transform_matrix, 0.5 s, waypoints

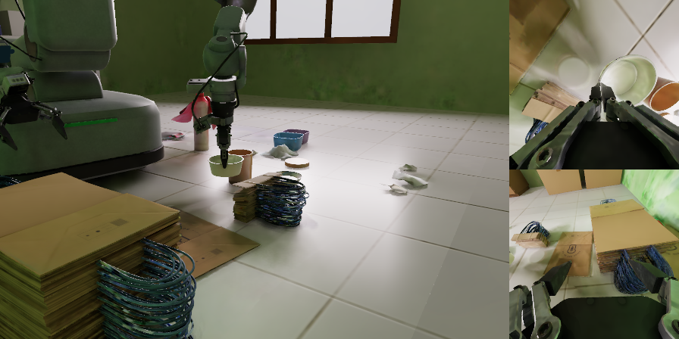R 294 -201 227, 79 14 -59, 15 -99 -3, 101. L 363 231 107, -12 9 -99, -75 64 15, 3. Camera 1167 -427 413, -69 66 -29, 69 72 0
right matrix: 0.591 0.147 0.793 0.294 0.063 -0.989 0.136 -0.201 0.804 -0.031 -0.593 0.227; gripper: 0.101
left matrix: -0.650 -0.751 -0.118 0.363 -0.760 0.643 0.094 0.231 0.005 0.150 -0.989 0.107; gripper: 0.003

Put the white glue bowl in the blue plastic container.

left matrix: -0.781 -0.618 -0.094 0.336 -0.625 0.772 0.113 0.282 0.003 0.147 -0.989 0.166; gripper: 0.000
